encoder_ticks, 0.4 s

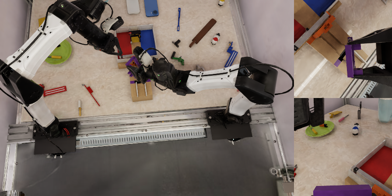R joints 67 96 47 31 16 12, 232 20 158, 61 73 -30, 74 -66 -12, 54. L joints -40 107 110 -78 28 -7, 255 83 224, -13 -51 -85, -56 -67 48, 46. Camera -143 -11 912, 28 -2 -96, -8 -100 0
2809,3135,2578,2401,2227,2179,54,1590,3266,3297,1166,2368,1965,46

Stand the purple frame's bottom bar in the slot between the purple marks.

2817,3166,2549,2526,2218,2147,42,1608,3308,3339,1120,2423,1946,46
